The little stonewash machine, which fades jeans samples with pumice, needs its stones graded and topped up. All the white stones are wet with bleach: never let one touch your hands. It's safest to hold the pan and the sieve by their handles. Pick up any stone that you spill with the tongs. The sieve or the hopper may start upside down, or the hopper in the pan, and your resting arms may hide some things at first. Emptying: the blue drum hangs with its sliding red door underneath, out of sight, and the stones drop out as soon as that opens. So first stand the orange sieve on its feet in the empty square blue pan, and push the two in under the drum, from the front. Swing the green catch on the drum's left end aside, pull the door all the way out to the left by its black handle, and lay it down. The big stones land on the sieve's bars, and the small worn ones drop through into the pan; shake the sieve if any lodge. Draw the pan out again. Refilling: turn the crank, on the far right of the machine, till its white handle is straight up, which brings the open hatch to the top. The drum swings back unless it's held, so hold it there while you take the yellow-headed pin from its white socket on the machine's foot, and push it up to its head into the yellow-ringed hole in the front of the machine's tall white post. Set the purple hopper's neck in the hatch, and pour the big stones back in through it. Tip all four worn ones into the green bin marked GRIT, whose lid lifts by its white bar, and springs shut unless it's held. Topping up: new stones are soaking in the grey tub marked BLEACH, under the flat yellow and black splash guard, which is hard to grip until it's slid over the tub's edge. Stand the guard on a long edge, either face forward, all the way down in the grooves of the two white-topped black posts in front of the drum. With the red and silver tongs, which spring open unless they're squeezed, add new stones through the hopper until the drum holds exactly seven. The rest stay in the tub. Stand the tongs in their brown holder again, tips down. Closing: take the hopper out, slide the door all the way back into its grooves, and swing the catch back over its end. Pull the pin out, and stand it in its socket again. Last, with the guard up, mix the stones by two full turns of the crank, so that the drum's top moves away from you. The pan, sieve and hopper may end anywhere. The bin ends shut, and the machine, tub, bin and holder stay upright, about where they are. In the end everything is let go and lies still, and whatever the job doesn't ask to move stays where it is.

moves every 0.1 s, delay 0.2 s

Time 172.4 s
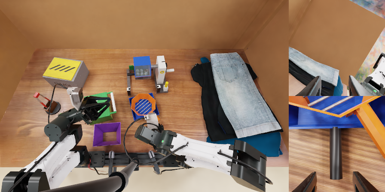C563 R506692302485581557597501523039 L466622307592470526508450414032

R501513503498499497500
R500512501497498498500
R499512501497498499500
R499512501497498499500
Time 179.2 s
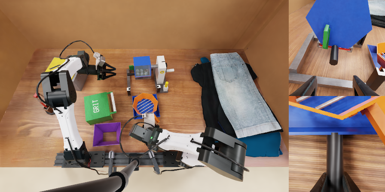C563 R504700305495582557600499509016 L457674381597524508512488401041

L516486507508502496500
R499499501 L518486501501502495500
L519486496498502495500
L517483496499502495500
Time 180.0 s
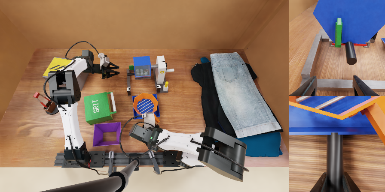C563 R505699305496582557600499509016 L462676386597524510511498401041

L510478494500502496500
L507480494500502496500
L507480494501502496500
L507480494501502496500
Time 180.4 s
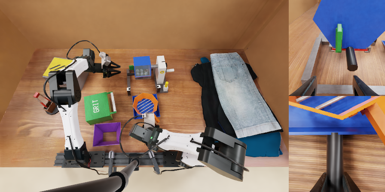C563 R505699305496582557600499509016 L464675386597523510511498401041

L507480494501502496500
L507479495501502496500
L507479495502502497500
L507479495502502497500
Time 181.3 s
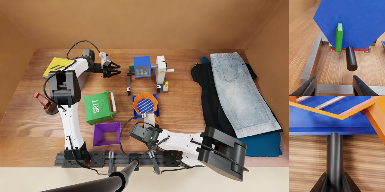C563 R504699305495582557600499509016 L464676385597523510511495401041

L506478498505502497500
L507479496503502497500
L507480495502502497500
L507480495502502497500
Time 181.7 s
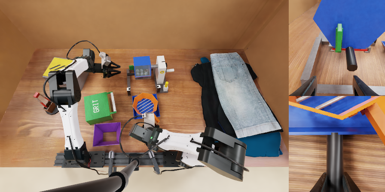C563 R504699305495582557600499509016 L464675386597523510511497401041

L507480495502503497500
L507480495502503497500
L507479496503502497500
L507479498505502497500
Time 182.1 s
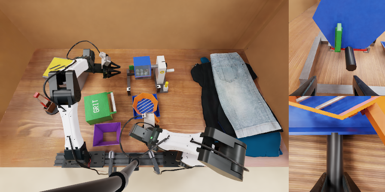C563 R504699305495582557600499509016 L464676385597524510511494401041

L507479497503502497500
L507480495502502497500
L507480495502503497500
R498500512 L507480495502503497500
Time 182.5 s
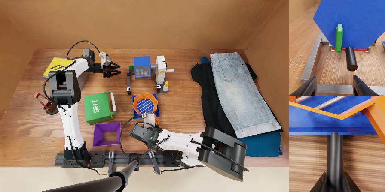C563 R504699305495582557600499509016 L464675386597523510511497401041

R497501525 L506479496503502497500
R497502533 L507479498505502497500
R495503534498498498490 L507479498504502497500
R494503535498497498490 L507480495502502497500
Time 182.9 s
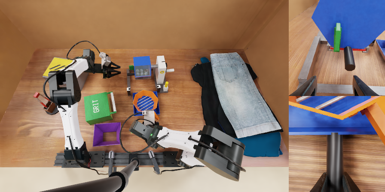C563 R504699313496580559600500507016 L464675386597523510511497401041

R494503537497497499490 L507480495502502497500
R494502538497497499490 L507480495502503497500
R494501539497497499490 L507480495502503497500
R493501539498496500490 L507479496503502497500
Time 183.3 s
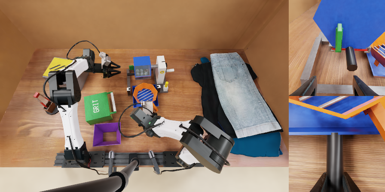C563 R503700326497581559600499506016 L464676385597523510511496401041

R493501540498497501490 L507479499505502497500
R493502537498496501490 L507479497504502497500
R493502533498496501490 L507480495502502497500
R493502526498497501490 L507480495502502497500
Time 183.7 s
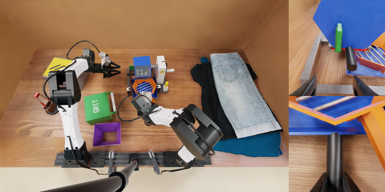C563 R502700341498580559600498506016 L464675386597523510511497401041

R493502521497497501490 L507480495502503497500
R493502517497497502490 L507480495502503497500
R493503514497497502490 L507479496503503497500
R494503510497497502490 L507478498505502497500
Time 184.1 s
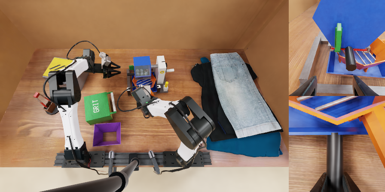C563 R501699348499580560600497506016 L464676385597524510511494401041

R494503507497497503490 L506478499505502497500
R494503507497497503490 L507479498504502497500
R494503507497497503490 L507479496502502497500
R493504508497497503490 L507479496502502497500
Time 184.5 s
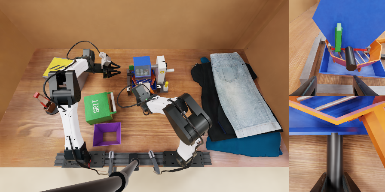C563 R501699351499580560600497506016 L464676385597523510511497401041

R494504508497497503490 L507479496502502497500
R494504505497497503490 L507479496502503497500
R495504502497497503490 L507480496502503497500
R495504500497497503490 L507479497504502497500
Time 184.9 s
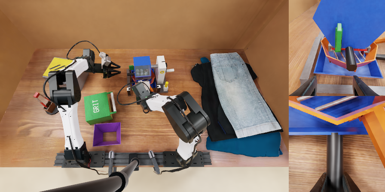C563 R501700354498580560600497507016 L464676385597524510511495401041

R495504500497497503490 L506478499506502497500
R495504500497497503490 L507479498504502497500
R495504499497498503490 L507480496502502497500
R495504499497498503490 L507480496502502497500
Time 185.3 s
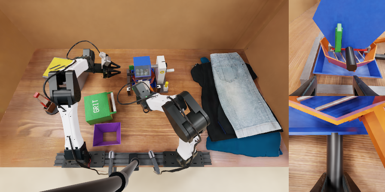C563 R501699354498580560600497507016 L464675386597523510511497401041

R494504499497498503490 L507480495502503497500
R495504499497498503490 L507480495502503497500
R495504499497498503490 L507479497503502497500
R495504499497498503490 L506479499505502497500
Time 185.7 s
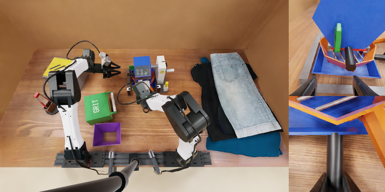C563 R501699354498580560600497507016 L464676385597524510511494401041

R495504499497498503490 L506479498504502497500
R495504499497498503490 L507479496503502497500
R495504499497498503490 L507480496503502497500
R496504499497498502490 L507480496502502497500
